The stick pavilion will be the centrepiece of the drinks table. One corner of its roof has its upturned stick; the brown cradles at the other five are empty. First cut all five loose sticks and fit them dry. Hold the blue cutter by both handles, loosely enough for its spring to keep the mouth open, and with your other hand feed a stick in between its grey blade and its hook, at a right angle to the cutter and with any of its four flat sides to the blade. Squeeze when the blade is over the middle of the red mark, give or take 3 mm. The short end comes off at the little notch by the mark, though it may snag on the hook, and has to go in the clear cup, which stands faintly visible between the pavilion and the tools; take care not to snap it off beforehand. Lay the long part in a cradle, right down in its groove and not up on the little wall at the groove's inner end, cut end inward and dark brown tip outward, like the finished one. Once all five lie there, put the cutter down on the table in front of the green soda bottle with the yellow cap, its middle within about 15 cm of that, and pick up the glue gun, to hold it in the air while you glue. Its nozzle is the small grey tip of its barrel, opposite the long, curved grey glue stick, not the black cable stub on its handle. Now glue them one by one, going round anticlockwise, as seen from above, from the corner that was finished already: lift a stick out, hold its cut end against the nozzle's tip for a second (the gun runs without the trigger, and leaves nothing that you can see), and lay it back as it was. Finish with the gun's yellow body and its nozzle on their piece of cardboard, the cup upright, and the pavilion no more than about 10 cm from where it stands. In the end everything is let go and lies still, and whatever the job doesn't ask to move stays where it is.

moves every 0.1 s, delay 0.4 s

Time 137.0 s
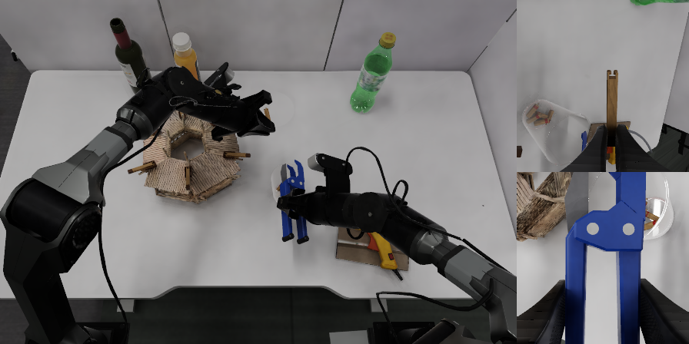C565 R518680319449578535584554503047 L506664352570571512570429511006

L470498513518514513495
L469497513518515514495
L468496513517515514495
L467496513517515515495
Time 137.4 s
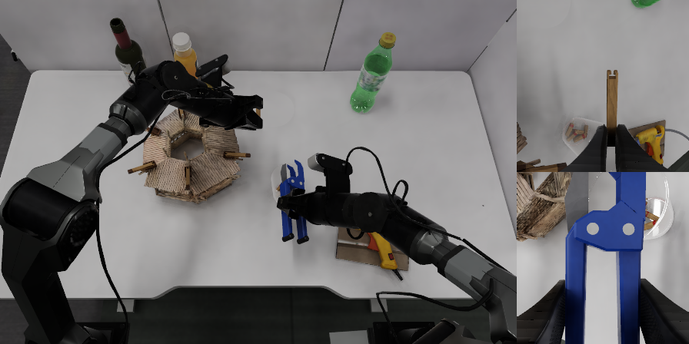C565 R518680319449578535584554503047 L499665356564576515577438485006

L466496512516514515495
L465495512516514516495
L463495511515514516495
L462494511515514517495
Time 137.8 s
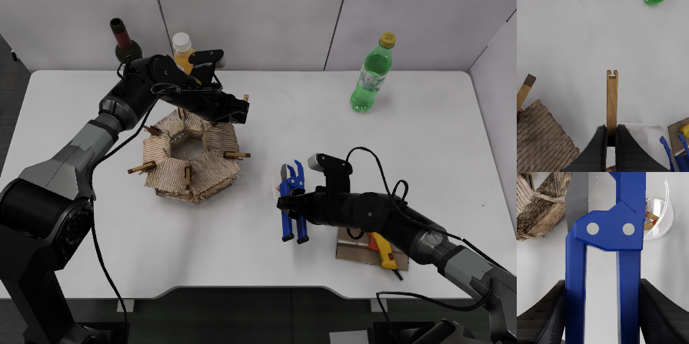C565 R518680319449578535584554503047 L491665360556581519580454461006

L461494511514515517495
L461494510513515518495
L461495509512515518495
L460495507511515519495
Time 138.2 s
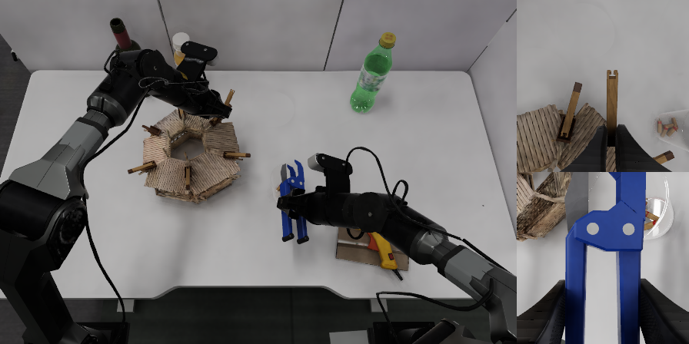C565 R518680319449578535584554503047 L481665364547585524577474442006

L460494506510515519495
L461494505509515519495
L462495504508515519495
L462495503507515520495
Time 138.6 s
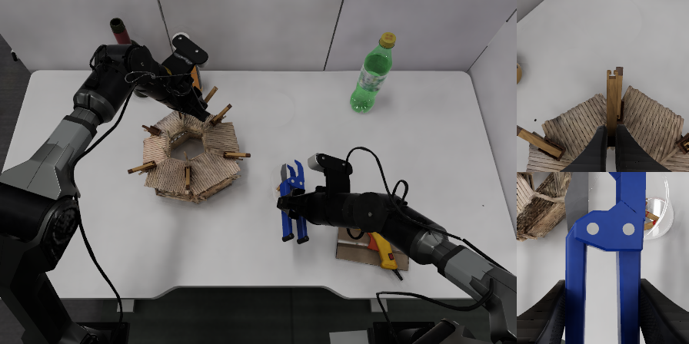C565 R518680319449578535584554503047 L470664367536589529568497427006

L463496502506515520495
L464496500505516520495
L466497499503516520495
L467499497502516520495
